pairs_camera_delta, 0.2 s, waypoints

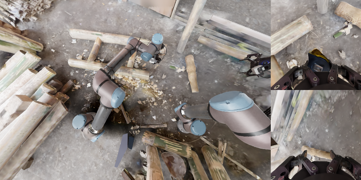R 798 -176 696, -14 -7 99, 8 99 8, 88. L 191 -308 931, 12 16 98, 62 76 -20, 74. Camera 969, -2 -25 -97

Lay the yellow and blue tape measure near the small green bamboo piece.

R: position x=+0 y=+0 z=+0 rotation rx=+0.1 ry=+0.0 rz=-0.4 | L: position x=+78 y=+42 z=+25 rotation rx=-1.1 ry=+0.3 rz=-6.2 grip=-40
